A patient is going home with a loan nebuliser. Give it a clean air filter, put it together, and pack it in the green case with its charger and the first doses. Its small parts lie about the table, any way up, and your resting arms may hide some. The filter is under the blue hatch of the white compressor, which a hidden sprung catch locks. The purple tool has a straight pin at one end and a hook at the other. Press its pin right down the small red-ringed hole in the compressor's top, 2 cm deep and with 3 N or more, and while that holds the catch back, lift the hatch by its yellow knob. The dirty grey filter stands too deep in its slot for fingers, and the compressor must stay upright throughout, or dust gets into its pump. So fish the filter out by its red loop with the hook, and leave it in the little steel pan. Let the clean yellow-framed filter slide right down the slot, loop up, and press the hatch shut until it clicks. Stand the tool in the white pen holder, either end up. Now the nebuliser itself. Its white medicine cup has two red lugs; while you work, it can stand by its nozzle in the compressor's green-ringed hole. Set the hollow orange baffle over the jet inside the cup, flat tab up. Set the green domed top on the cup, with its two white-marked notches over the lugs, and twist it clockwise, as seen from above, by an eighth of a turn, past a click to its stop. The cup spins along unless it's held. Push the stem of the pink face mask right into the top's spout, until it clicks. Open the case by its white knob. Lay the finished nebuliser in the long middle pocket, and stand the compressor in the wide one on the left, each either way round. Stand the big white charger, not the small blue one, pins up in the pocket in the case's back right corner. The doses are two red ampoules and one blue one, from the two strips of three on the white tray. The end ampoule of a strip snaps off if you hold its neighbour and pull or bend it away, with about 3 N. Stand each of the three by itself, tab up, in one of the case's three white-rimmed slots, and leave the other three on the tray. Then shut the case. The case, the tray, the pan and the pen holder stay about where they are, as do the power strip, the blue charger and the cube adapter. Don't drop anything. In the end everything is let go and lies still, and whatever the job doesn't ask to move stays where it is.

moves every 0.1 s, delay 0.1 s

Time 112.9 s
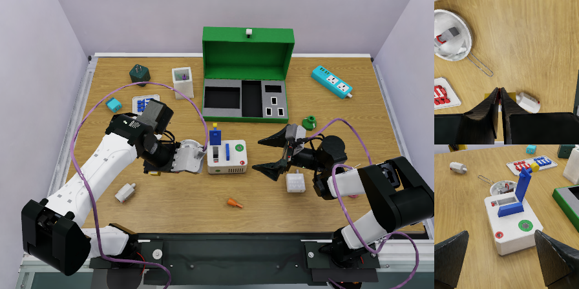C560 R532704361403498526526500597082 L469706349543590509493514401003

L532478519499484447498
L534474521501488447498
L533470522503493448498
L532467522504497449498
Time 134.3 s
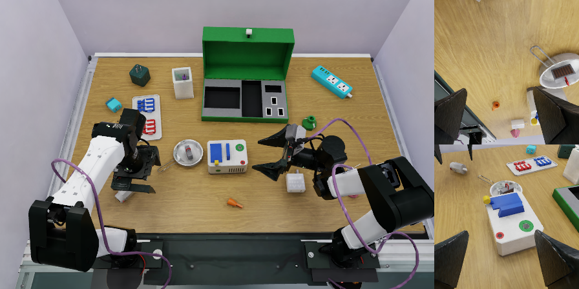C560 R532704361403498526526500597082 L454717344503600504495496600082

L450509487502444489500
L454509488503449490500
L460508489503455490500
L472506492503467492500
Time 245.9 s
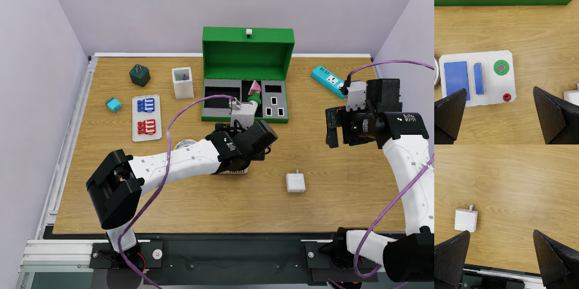C560 R589689365490581557598500518078 L520706362507565575600495495082

L474499479502492506500
L477497489502493505500
L481496494502495504500
L483495496503496503500
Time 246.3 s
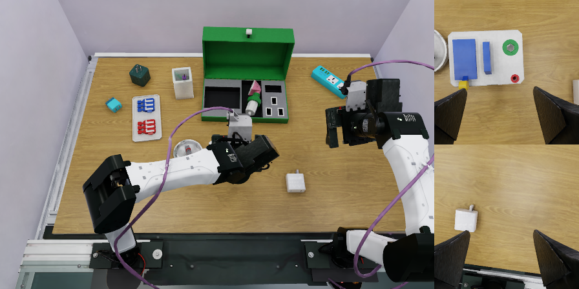C560 R589689365490581557598500518078 L518707359504566575600497498082

L484494496503496503500
L485494496503496503500
L488493497502497502500
L492496498
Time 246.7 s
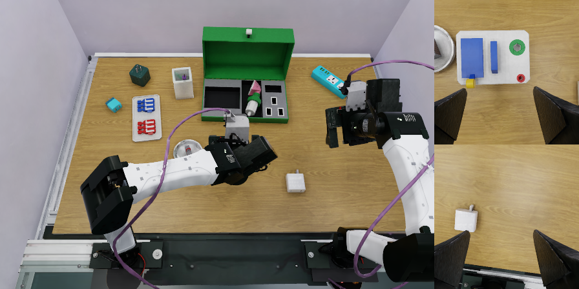C560 R589689365490581557598500518078 L515705359501564577600498501082

L495500499
L498502499
L500503499
L501502500
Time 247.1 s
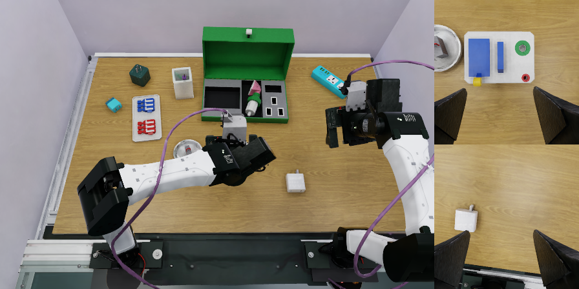C560 R589689365490581557598500518078 L513705359499564577600499502082

L502502500
L502502500
L502502500
L502502500
L502502500
L502502500
L501502500
L501508512500501501461
L500514523500501501461
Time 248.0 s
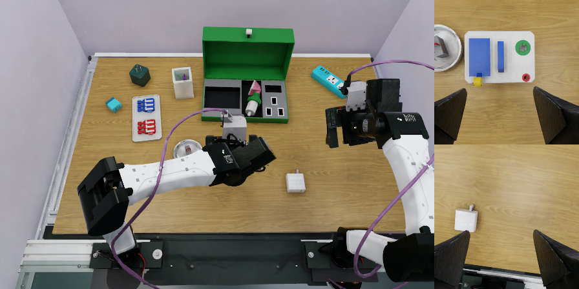C560 R589689365490581557598500518078 L513705359499564577600499502071

L501523535500501500460
L502529544500501500482
L505530534499502499487
L509527522499504498500
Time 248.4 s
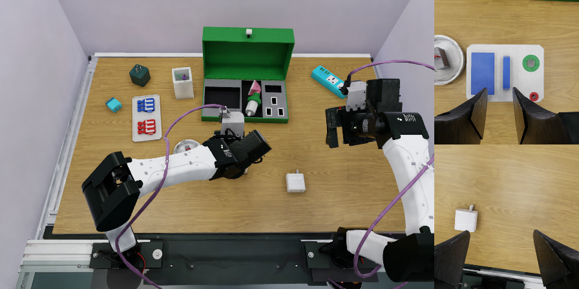C560 R589689365490581557598500518078 L511713369495563578600502504028

L511520511500504497500
L509519506499504497500
L508514505499503497500
L508508504499502497500
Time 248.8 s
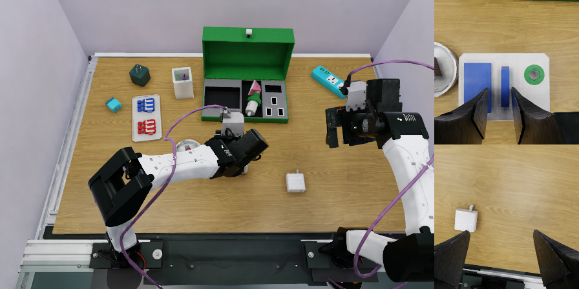C560 R589689365490581557598500518078 L512718370497563578600502502028

L508503504499502497500
L507503504499502497500
L506503504499502498491
L506503504499502498491
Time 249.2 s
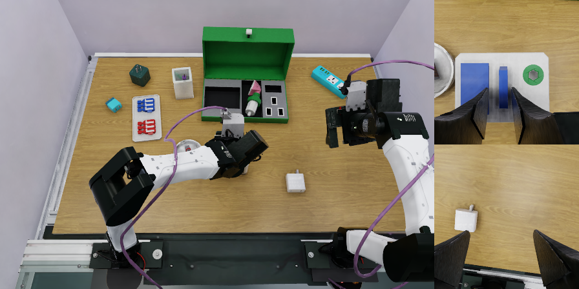C560 R589689365490581557598500518078 L513718371498563578600501502025

L504503503499501498493
L502502503
L501499502
hold
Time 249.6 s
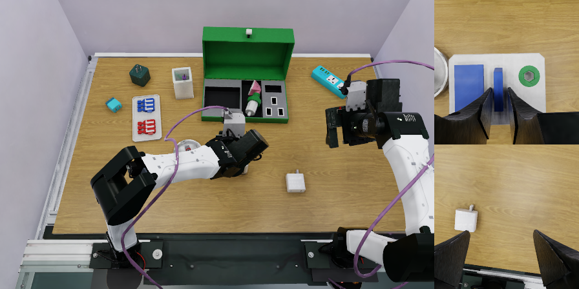C560 R589689365490581557598500518078 L514719371500563577600499501018

L500499500500500500482
L500499500500500500482
L500499500500500500490
L500499500500500500491
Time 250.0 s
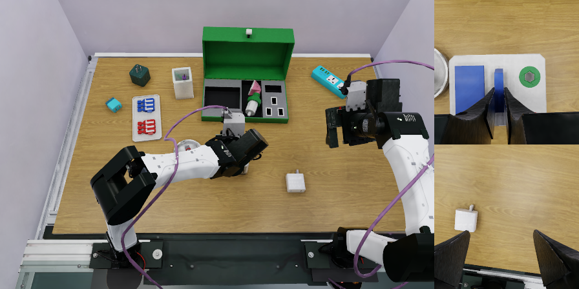C560 R589689365490581557598500518078 L514719371500563577600500500010

L500499500500500500491
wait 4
L500490500
L500481500
L500471500
L500460500
L500451502
L501442505505499497491
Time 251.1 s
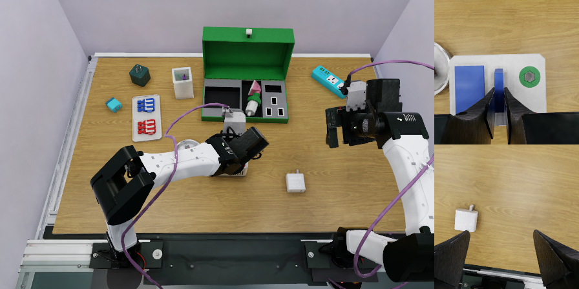C560 R589689365490581557598500518078 L513717369498569572600504498010

L503439508507498495491
L503439509509498494491
L502446509509498494491
L501454508509498494491
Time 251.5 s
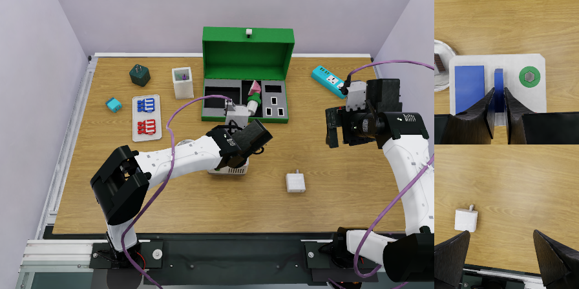C560 R589689365490581557598500518078 L513711369498570572600505498010

L500458508509498494491
L501459509510497493491
L503458510511497493491
L504457511511497492491
